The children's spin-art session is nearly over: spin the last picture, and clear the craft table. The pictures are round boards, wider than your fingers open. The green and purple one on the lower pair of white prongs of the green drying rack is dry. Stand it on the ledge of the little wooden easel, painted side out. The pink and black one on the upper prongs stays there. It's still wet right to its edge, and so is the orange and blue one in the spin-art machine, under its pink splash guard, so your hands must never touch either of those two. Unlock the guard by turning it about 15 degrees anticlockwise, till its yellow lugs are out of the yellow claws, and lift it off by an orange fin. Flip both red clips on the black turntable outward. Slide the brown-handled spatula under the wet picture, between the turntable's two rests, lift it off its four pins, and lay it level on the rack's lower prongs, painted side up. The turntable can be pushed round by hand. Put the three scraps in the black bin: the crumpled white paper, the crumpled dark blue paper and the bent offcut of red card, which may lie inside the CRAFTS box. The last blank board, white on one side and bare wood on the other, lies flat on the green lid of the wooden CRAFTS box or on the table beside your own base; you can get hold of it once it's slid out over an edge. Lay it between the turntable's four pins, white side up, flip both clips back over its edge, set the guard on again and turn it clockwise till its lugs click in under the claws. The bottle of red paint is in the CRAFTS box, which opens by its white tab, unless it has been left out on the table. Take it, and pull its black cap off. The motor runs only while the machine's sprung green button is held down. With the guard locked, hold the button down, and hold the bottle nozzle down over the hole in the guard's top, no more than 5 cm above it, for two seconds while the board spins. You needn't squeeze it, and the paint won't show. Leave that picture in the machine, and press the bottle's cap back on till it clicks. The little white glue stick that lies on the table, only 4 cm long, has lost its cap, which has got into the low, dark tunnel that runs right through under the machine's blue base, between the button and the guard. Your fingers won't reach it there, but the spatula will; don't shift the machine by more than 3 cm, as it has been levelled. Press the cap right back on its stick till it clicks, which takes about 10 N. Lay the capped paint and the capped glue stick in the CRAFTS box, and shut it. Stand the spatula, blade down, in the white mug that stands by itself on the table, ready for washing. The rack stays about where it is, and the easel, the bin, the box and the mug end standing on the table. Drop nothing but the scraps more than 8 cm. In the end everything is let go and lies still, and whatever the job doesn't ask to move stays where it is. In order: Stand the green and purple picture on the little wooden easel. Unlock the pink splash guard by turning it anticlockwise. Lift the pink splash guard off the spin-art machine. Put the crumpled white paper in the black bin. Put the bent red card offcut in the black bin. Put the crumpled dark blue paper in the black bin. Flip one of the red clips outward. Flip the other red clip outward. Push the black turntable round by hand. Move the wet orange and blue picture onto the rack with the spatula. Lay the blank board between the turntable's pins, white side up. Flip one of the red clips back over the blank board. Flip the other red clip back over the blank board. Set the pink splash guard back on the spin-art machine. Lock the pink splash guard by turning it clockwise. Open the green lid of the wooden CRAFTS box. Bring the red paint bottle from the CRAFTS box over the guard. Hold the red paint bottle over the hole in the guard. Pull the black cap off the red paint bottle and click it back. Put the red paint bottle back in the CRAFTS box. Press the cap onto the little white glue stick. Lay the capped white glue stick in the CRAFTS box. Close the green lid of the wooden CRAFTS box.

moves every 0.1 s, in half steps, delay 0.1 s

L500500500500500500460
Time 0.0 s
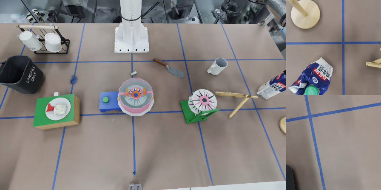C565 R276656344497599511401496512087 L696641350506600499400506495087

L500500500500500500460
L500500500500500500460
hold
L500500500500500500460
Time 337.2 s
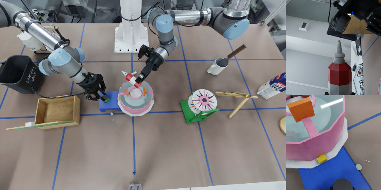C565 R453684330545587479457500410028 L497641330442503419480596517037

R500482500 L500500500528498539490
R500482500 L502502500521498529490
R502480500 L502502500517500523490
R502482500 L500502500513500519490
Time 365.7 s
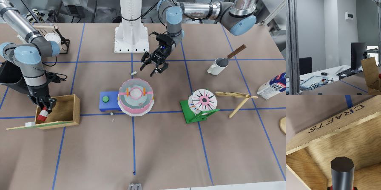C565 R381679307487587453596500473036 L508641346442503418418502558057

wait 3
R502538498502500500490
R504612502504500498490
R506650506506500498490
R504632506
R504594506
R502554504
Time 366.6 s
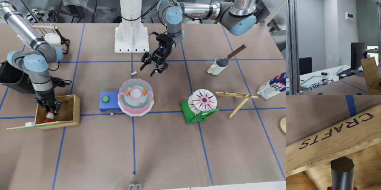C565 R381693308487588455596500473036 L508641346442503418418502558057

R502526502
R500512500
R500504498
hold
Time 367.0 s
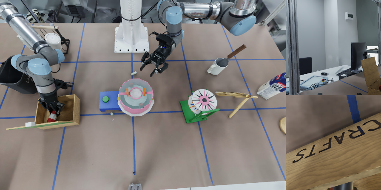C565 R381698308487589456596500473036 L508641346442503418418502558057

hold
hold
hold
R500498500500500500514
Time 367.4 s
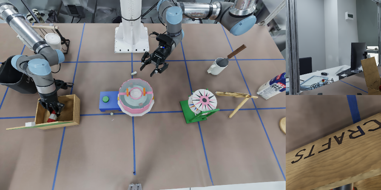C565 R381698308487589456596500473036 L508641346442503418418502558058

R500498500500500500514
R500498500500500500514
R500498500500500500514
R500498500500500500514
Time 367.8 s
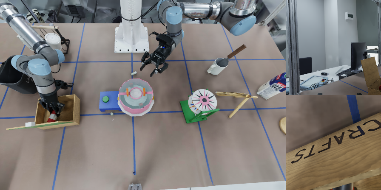C565 R381698308487589456596500473047 L508641346442503418418502558058

hold
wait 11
R500460498
R500382498
R500342500
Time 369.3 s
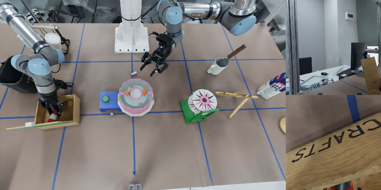C565 R381696308487589456596500473050 L508641346442503418418502558058

R500358500
R500398502
R500440502
R500470502
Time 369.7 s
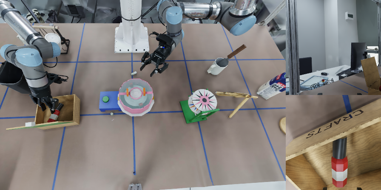C565 R381681308487589456596500473050 L508641346442503418418502558058

R500488500
hold
R500508500
R500510500
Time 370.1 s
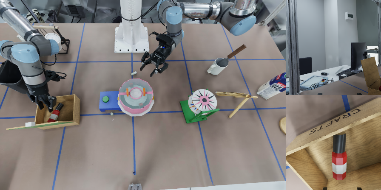C565 R381677308487589456596500473050 L508641346442503418418502558058

R500512500
R500510500
R500508500
R500504500
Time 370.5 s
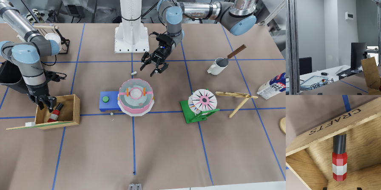C565 R381678308487589456596500473050 L508641346442503418418502558058

hold
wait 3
L496504502502502498500
L488514503504506490500
L476532507509512478500
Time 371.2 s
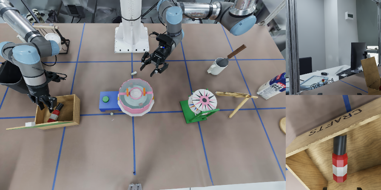C565 R381678308487589456596500473050 L508642346442504419419502558058

L465552512516518465500
L463572520524524453500
L465588528533528442500
L476598541541530436500
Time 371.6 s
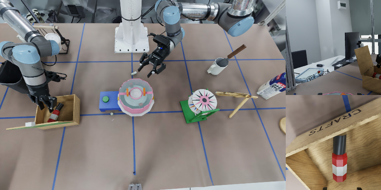C565 R381678308487589456596500473050 L504647347438516423424509564058

L491600552549528432500
L507594562553526432500
L523580569555522437500
L531564572553516442500
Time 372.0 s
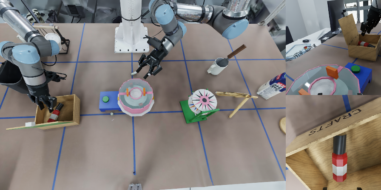C565 R381678308487589456596500473050 L502661354439550439437515576058

L535544566546512452500
L530528551536508466500
L520514535525504477500
L513506519515502487500
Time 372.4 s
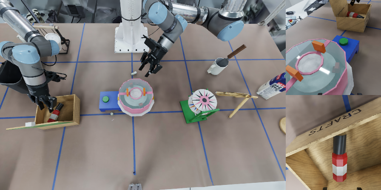C565 R381678308487589456596500473050 L506666361447571453444512582058

L506502508508500494500
hold
hold
hold
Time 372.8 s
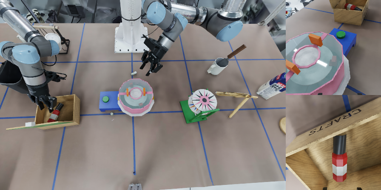C565 R381678308487589456596500473050 L507666363449574456444511582058

hold
L491518512504500494500
L474562545519502481500
L453610594538504466500
L437642643552504450500
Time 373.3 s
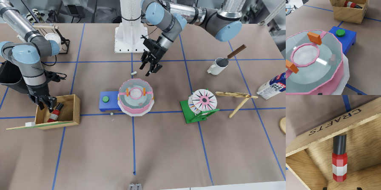C565 R381678308487589456596500473050 L505670365452578459445510583058

L434644667559504445500
L444616655552502450500
L462576616538502464500
L478544575523502477500
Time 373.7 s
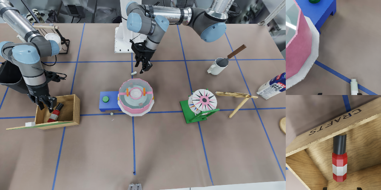C565 R381678308487589456596500473050 L499685381468592477447503585058

L488522543513502489500
L495512522506500494500
L497506512
L498504508
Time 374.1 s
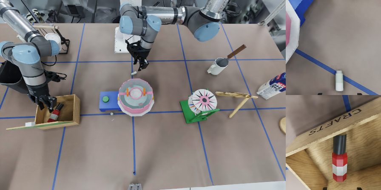C565 R381678308487589456596500473050 L497689388475596484447500585058

L498502504
hold
hold
hold
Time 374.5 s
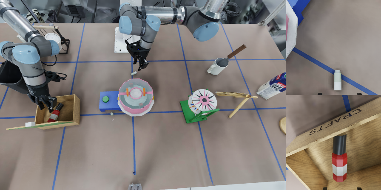C565 R381678308487589456596500473050 L497689388476596485447500585058

hold
L496510496500502500478
L492520494500502500478
L490532492500502500478
L488538489
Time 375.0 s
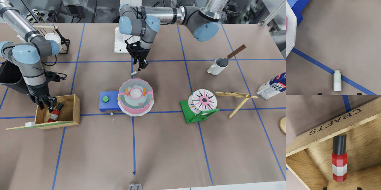C565 R381678308487589456596500473050 L496690388475596485448500585052

L488540489500500500489
L486542489
L486544489
L488540491
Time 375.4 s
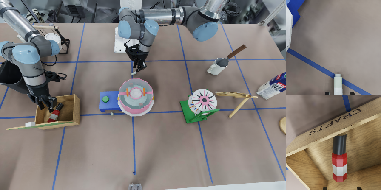C565 R381678308487589456596500473050 L494696387475596485448500585036

L488540491
L490538494
L490536494
L492530496
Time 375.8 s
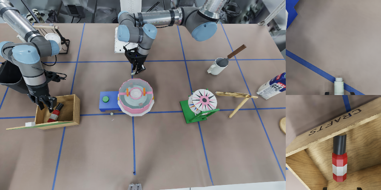C565 R381678308487589456596500473050 L493700386475596485448500585036

L494520496
L496512498
L498506498500500500464
L500504500500500500464
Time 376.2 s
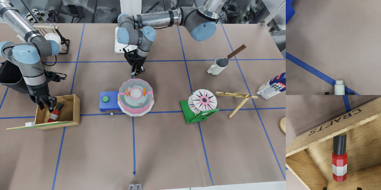C565 R381678308487589456596500473050 L492703386475596485448500585036

L500502500500500500464
hold
L500500500500500500474
L500500500500500500484
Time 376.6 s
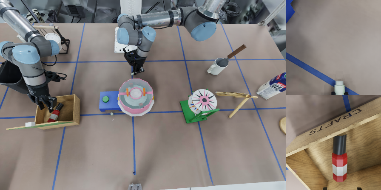C565 R381678308487589456596500473050 L492703386475596485448500585016

L500500500500500500484
L500500500500500500484
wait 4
L500488500
L500476500
L500464500
L500456500
L500450498
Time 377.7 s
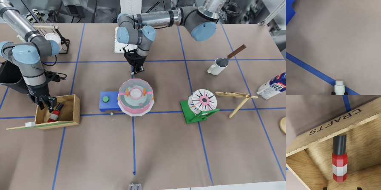C565 R381678308487589456596500473050 L492701386475596485448500585016

L500450498
L500460498
L500472498
L500482498
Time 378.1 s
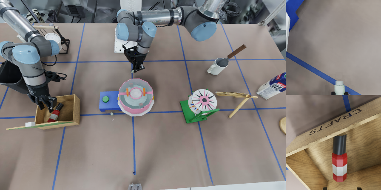C565 R381678308487589456596500473050 L492696386475596485448500585016

L500490496
L500494496
hold
hold
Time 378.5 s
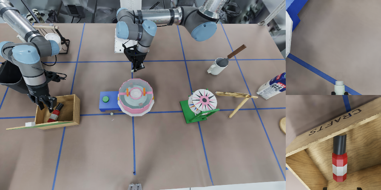C565 R381678308487589456596500473050 L493694386475596485448500585016

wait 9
L498504500498502502490
L496512496494506510490
L492522490487512521490
L491528482480518533490
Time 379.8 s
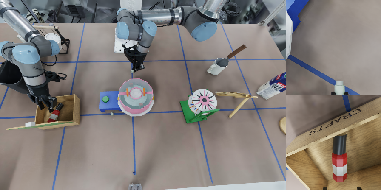C565 R381678308487589456596500473050 L492695385474595484448500586016

L487528475474522545490
L487518473465526554490
L487502473461526560490
L489480477457526566490
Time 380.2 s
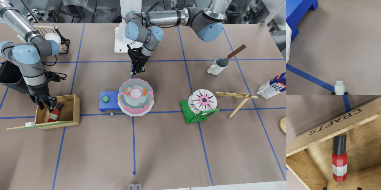C565 R381678308487589456596500473050 L490699382454586477457501590016

L493456482455524566490
L499436488457522564490
L502424494459518558490
L506424498466514548490
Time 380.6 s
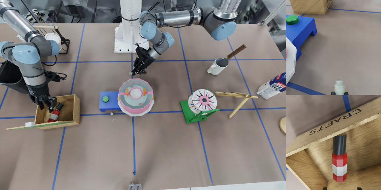C565 R381678308487589456596500473050 L489695380433568470465507593016

L508436500474510537490
L506454500483506525490
L506472500491504514490
L504484500496502508490
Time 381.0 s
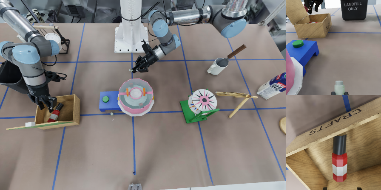C565 R381678308487589456596500473050 L490688379421551466467512594016

L502492502
L502494500
hold
hold
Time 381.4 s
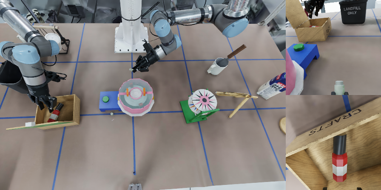C565 R381678308487589456596500473050 L490686380420549466468512594016

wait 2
L498498498498500502490
L492494490496498506490
L483484481493496514490
L471474469489494523490
